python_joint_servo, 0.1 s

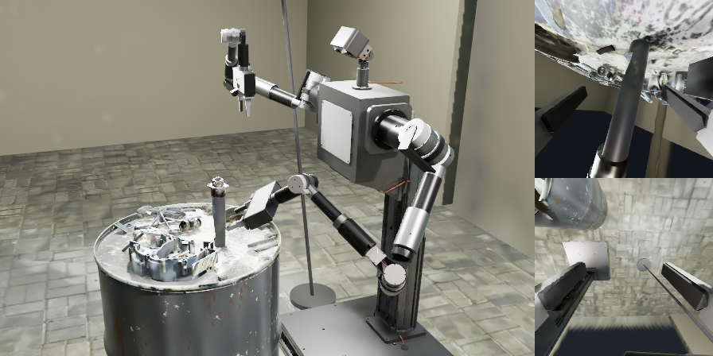R joints -158 -35 -142 -112 133 134 78, 280 -433 303, -1 -2 -100, 0 -100 2, 82. L joints 50 66 -44 -115 145 -65 -34, 493 117 96, 60 -59 -54, 55 80 -25, 82. Camera 953 1677 824, -32 -88 -34, -94 34 0
right.servo_j([-2.763, -0.603, -2.486, -1.955, 2.315, 2.330, 1.364])
right.gripper.move(0.082)
left.servo_j([0.877, 1.157, -0.771, -2.004, 2.537, -1.131, -0.601])
left.gripper.move(0.082)

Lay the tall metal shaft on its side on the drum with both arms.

left.servo_j([1.019, 1.145, -0.796, -2.014, 2.679, -0.951, -0.448])
